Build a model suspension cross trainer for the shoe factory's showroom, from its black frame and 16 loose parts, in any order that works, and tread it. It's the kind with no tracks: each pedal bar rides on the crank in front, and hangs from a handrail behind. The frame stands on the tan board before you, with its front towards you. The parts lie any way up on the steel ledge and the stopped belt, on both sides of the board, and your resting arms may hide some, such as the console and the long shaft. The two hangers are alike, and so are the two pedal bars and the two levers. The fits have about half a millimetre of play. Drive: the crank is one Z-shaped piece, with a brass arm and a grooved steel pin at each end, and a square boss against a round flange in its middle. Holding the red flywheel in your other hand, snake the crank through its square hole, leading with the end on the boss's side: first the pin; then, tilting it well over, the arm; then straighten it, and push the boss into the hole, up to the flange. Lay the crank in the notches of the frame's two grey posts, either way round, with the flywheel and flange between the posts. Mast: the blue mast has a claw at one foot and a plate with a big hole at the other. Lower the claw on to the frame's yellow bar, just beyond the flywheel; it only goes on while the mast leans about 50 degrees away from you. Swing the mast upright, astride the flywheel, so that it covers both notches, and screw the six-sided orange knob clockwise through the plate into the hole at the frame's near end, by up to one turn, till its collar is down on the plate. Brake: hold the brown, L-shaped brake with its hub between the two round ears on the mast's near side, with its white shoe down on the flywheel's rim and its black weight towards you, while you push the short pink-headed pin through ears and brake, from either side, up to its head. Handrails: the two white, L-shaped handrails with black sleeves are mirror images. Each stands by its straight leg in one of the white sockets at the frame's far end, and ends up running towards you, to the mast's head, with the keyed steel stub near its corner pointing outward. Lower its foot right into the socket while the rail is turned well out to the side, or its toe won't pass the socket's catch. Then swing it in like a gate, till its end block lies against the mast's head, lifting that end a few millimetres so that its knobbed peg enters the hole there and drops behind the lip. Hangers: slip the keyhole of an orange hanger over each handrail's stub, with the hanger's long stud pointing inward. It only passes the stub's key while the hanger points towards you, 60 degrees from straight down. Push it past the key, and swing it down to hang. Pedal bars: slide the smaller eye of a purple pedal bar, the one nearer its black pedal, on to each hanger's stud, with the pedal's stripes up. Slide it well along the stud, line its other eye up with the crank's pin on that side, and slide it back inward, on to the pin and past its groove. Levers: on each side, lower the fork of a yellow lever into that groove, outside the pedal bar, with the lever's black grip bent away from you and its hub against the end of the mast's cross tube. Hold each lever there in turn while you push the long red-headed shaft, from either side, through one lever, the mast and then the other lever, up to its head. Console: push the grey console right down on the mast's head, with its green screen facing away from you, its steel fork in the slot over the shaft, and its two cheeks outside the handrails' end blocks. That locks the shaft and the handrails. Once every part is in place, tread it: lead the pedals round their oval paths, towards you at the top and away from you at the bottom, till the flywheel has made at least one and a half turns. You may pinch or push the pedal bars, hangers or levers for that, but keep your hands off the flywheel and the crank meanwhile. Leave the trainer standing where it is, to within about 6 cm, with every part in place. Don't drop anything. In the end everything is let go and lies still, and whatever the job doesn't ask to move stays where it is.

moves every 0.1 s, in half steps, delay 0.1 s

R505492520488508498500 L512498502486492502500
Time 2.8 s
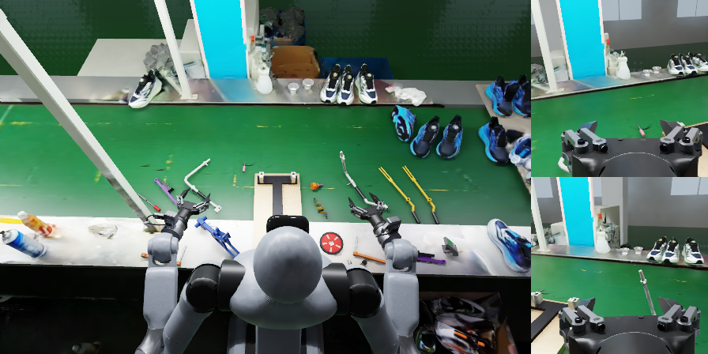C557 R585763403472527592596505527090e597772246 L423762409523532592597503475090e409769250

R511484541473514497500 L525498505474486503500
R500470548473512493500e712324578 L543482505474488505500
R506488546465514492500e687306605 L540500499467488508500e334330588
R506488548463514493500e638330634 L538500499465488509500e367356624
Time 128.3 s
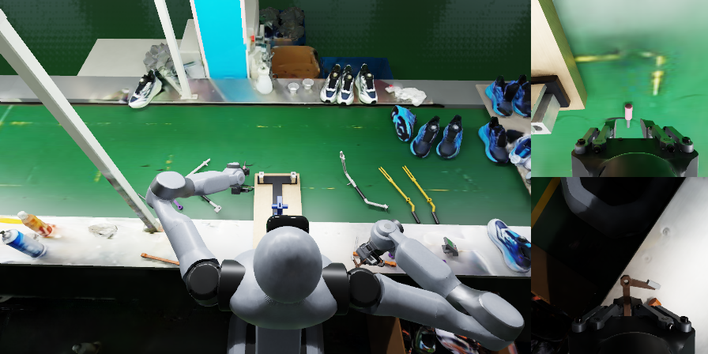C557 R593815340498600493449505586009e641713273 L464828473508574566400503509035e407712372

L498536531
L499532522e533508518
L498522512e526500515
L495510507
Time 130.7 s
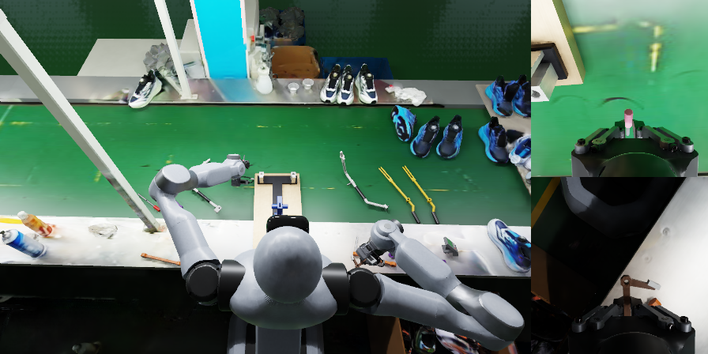C557 R593815340498600493449505586009e641713273 L464820479508574566400502509011e411705374

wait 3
L500526500
L500546500
L499546496
L499538496
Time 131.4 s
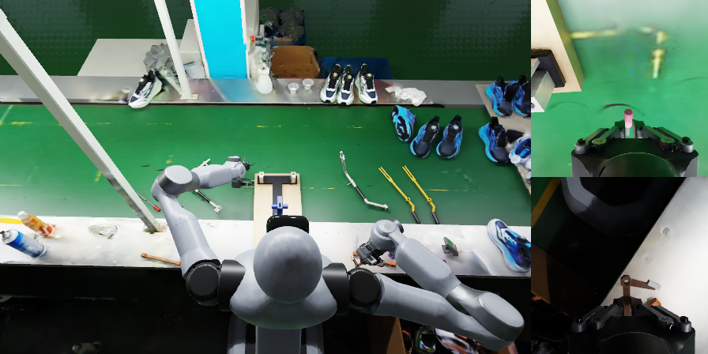C557 R593815340498600493449505586009e641713273 L464824479507574566400502509011e412707375

L500532502
L502532498
L500526498
L500516500
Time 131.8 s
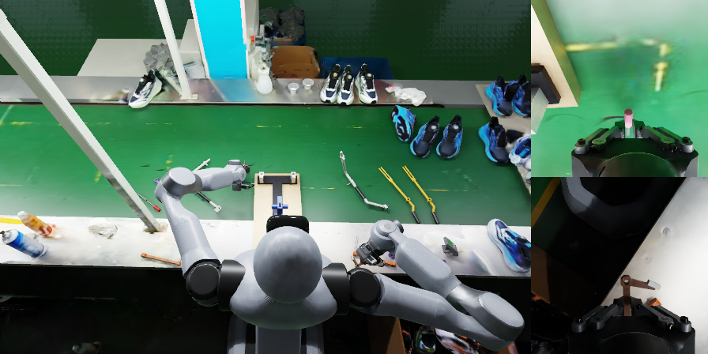C557 R593815340498600493449505586009e641713273 L464831478507575566400502508011e414711376

L500514500
L502514500
L502518498e515500508
L502518498e517498508
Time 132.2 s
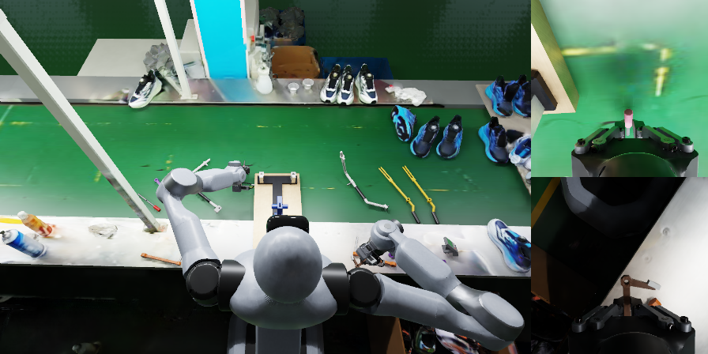C557 R593815340498600493449505586009e641713273 L464834478507575566400502508011e414713376

L498508502500502502514
L498504500500500500509
L500504500500500500506
hold
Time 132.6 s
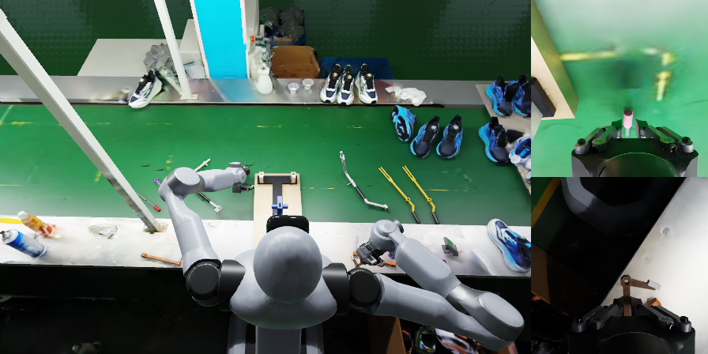C557 R593815340498600493449505586009e641713273 L464835478507574566400502509019e416713377

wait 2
L502506498
L502506498
L500506498
L500506498
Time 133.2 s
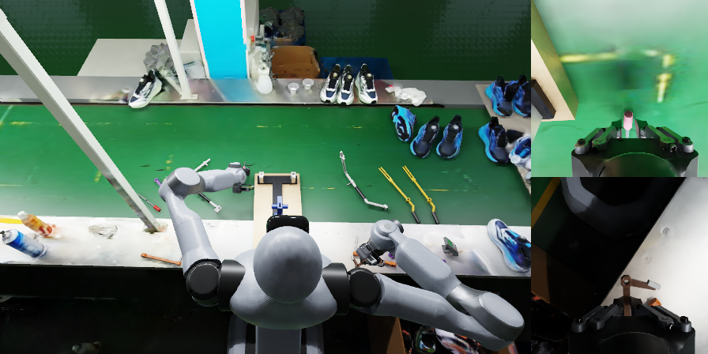C557 R593815340498600493449505586009e641713273 L464836478507574566400502509019e416713377

L500504498
hold
hold
hold
L500502500500500500481
